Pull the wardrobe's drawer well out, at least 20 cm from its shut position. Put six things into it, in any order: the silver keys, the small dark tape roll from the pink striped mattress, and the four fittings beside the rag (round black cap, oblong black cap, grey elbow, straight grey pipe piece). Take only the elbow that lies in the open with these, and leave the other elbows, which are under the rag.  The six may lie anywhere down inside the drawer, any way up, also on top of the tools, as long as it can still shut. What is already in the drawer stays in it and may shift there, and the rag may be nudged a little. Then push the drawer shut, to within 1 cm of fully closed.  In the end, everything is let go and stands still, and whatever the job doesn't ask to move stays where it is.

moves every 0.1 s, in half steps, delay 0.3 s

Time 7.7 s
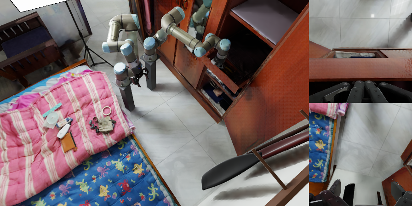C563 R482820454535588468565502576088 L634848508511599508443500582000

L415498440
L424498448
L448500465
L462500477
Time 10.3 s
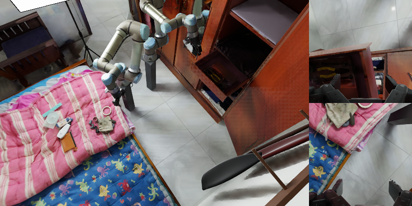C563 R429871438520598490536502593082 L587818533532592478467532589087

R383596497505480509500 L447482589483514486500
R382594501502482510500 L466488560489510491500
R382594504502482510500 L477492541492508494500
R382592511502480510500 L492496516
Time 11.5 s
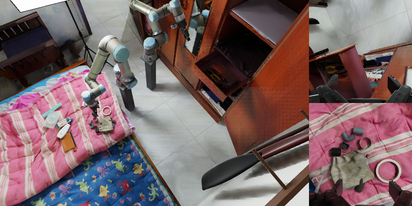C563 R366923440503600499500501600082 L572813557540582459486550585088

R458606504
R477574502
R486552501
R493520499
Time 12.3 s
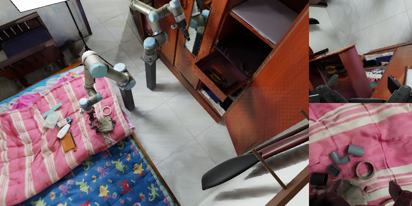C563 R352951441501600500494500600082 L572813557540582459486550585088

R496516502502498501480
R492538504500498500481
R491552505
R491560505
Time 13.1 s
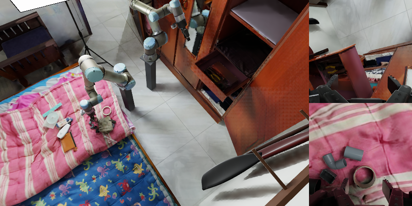C563 R350961442501600500493500600062 L572813557540582459486550585088

R497530500
R500516500500500500460
R498508499500500500460
R500502500500500500460
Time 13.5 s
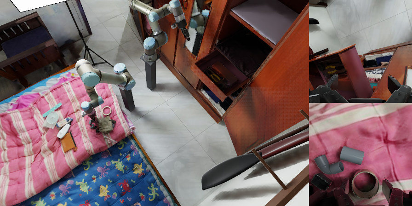C563 R350969442501600500492500600062 L572813557540582459486550585088

R500500500500500500460
R500500500500500500460
R500500500500500500460
R500488500
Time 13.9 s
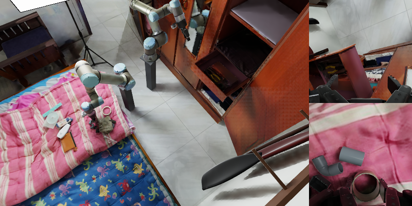C563 R350969442500600500492500600049 L572813557540582459486550585088

R500474500
R500436500
R500408500
R510374498
R522360495
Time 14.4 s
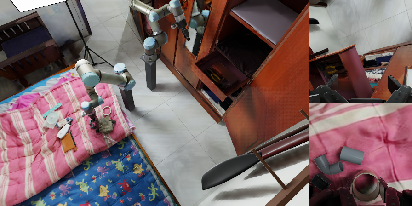C563 R350965442501600500492500600049 L572813557540582459486550585088

R550358492
R573366490500502497490
R601386488
R615398483501504496490
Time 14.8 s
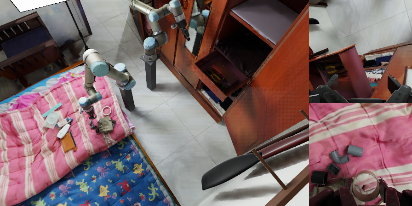C563 R354941441501600500492500600049 L572813557540582459486550585088

R628414484501504496490
R631418483499504494490
R633422483
R633422483498502496490
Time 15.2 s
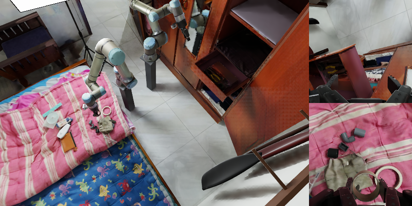C563 R374922439503600501495499600049 L572813557540582459486550585088

R634422486501504496490
R632420488499504494490
R634420492499504494490
R634422494
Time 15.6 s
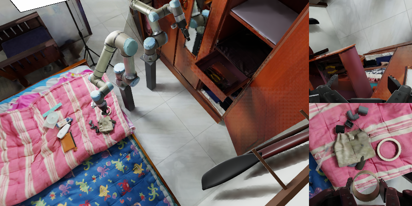C563 R398908436506600500496500600049 L572813557540582459486550585088

R635422500501504496490
R635424503499502494490
R636424509499504494490
R638426513499502494490
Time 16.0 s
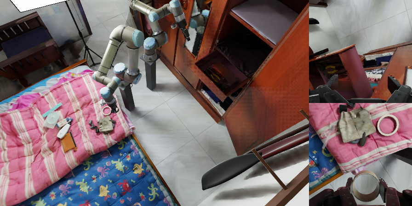C563 R422893435509600500498500600049 L572813557540582459486550585088

R637426520
R637428523499502494490
R636430530499502494490
R637432533499502494490
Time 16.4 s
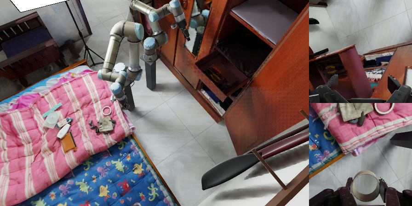C563 R447880438512599500500500600049 L572813557540582459486550585088

R634432538499502494490
R635432541499502494490
R635436547501502493490
R635436550499502494490
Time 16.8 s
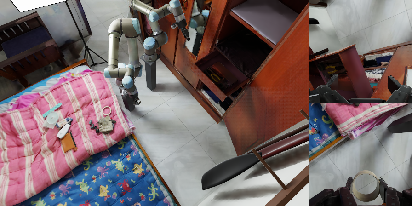C563 R472867443515599500501500600049 L572813557540582459486550585088

R633440556499502494490
R631440559499502494490
R631442562
R632440560499502494490
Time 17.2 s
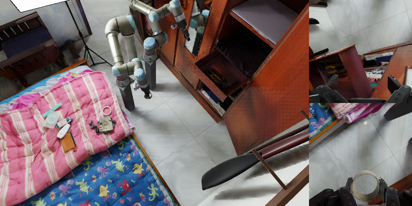C563 R496856452519598499503500600049 L572813557540582459486550585088

R632440560499502494490
R629442560501502493490
R631442559
R631444559501500496490
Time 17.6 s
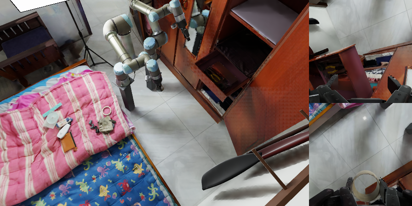C563 R520845463522597499504500600049 L572813557540582459486550585088

R635446557499500494490
R636450555
R642456548499498494490
R643462543
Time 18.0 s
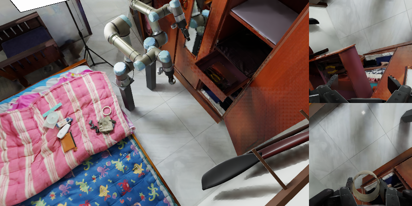C563 R544835474526597499504500600049 L572813557540582459486550585088

R647472536501494496490
R649476533500492497490
R652486527500490497490
R654488524500490497490
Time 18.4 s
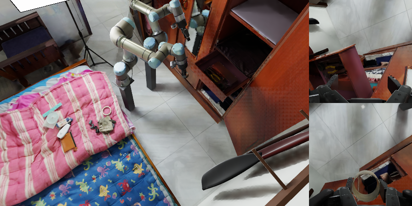C563 R570827482528596499503500600049 L572813557540582459486550585088

R653498515501490498490
R654502511501488498490
R649514509500488500490
R644520508500486500490
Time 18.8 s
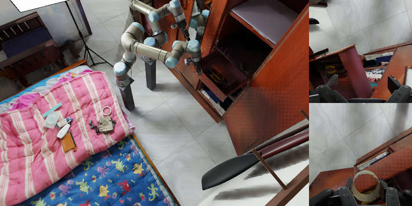C563 R598825486530595501496500600049 L572813557540582459486550585088

R614540506500490500490
R589552506500492500490
R557568506
R547572505
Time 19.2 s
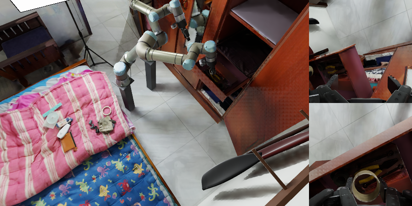C563 R624828486530595503489500599049 L572813557540582459486550585088

R530582504
R522584505
R513568503
R510550503
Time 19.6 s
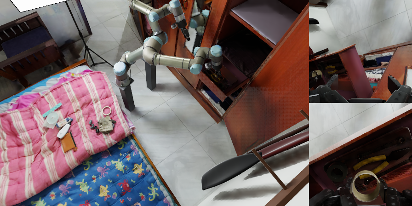C563 R633841487530595504487500599049 L572813557540582459486550585088

R506526502
R503514503
R500504503
hold
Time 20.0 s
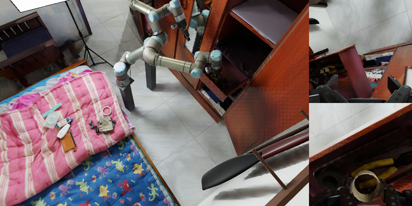C563 R635851487530595504487500599049 L572813557540582459486550585088

hold
R502500501500498500514
R502502501500498500513
R500502500500498500513
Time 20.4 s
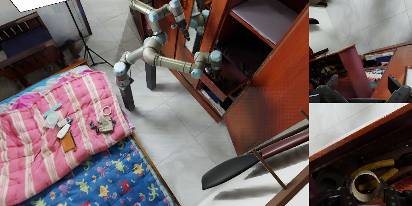C563 R635851488530595504487500599049 L572813557540582459486550585088

R499500502501500498508
hold
R500496500
R500494497
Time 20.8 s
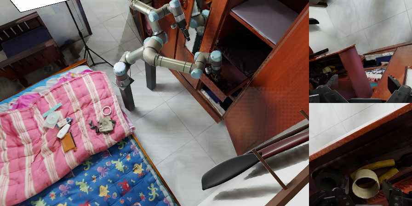C563 R635852488530595504486500599062 L572813557540582459486550585088

R500496497
R500496497
R501496498
R500496500
R500496500
hold
R500496500
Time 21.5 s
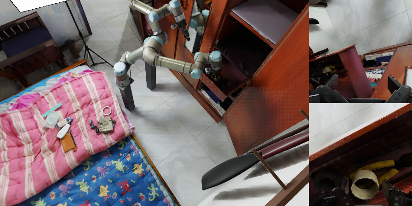C563 R635851488531595504486500599062 L572813557540582459486550585088

R500496500
R500496500
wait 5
R497486497
R493474496
R480436496
R471410497
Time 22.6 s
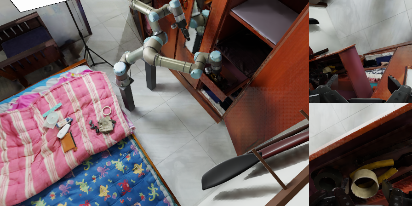C563 R635851488531595504487500599062 L572813557540582459486550585088

R444390495500504500500
R423394493500508500500
R383424494499514502500
R363454493499518502500
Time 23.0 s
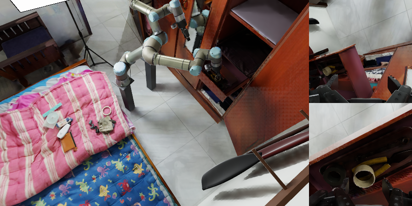C563 R630836487531595504487500599062 L572813557540582459486550585088

R345484493499522502500
R344492491500524500500
R342506486500526500500
R343510482502526501500
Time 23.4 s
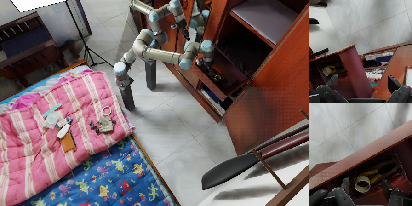C563 R606825486531595501498500600062 L572813557540582459486550585088

R344518475502526501500
R348524470502528504500
R349534463502528504477
R353538458502528504477
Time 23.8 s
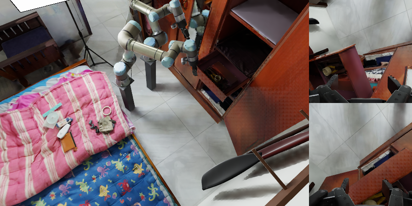C563 R578826484530595497514499599062 L572813557540582459486550585088

R356546451502528504478
R360552449503530505494
R363560443505530507500
R365562440505530507500
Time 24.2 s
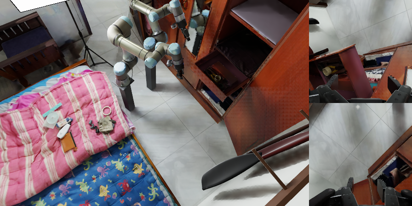C563 R550833476527596493531498595039 L572813557540582459486550585088

R368564437505530507500
R368564437505530507500
R366566439503530505500
R366564439503530505500
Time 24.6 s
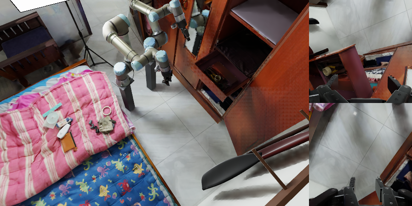C563 R526843466521597491549497587039 L572813557540582459486550585088

R368564440505530507500
R368564440505528507500
R365566443505528507500
R363568446503528505500
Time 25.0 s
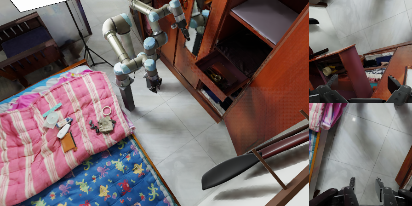C563 R501854455516598490565497576039 L572813557540582459486550585088

R363568452505530507500
R362568456506528505500
R361568461506528505500
R360570462505528504500
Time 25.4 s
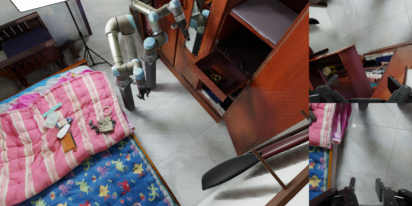C563 R477866445511599490578498562039 L572813557540582459486550585088

R362572469505528504500
R360572472505528504500
R359572479505526504500
R359574482505526504500
